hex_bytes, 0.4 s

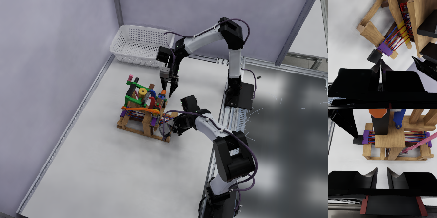R 11 970 766, -26 49 -83, -95 0 30, 25. L 65 988 608, -47 82 32, -42 -53 74, 0. Camera 1074, -1 82 57, 100 1 0

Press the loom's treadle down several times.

89579363A7A68238524958158287BB801805804FFF
